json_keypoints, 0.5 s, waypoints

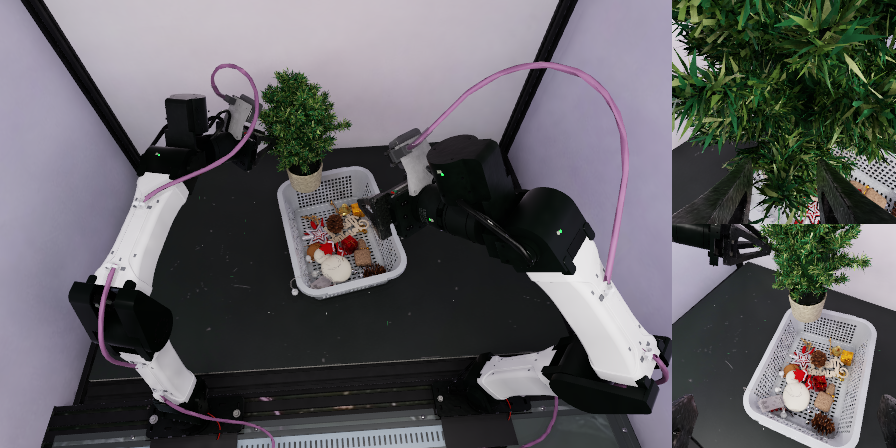R 228 -99 452, 70 50 -51, 54 -84 -8, 91. L 462 115 361, 62 -66 -43, -71 -70 6, 33. Camera -155 -9 927, 57 -1 -82, -6 -100 -3
{"right": {"points": [143.6, -158.9, 513.5, 197.6, -52.4, 456.5, 257.8, -145.8, 447.9]}, "left": {"points": [388.0, 193.9, 413.1, 443.3, 96.3, 362.9, 480.6, 133.2, 359.8]}}

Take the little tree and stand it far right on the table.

{"right": {"points": [220.2, -179.8, 560.1, 279.7, -77.1, 501.7, 340.5, -170.4, 506.1]}, "left": {"points": [358.3, 121.7, 438.5, 430.0, 35.7, 394.2, 443.9, 50.0, 393.5]}}
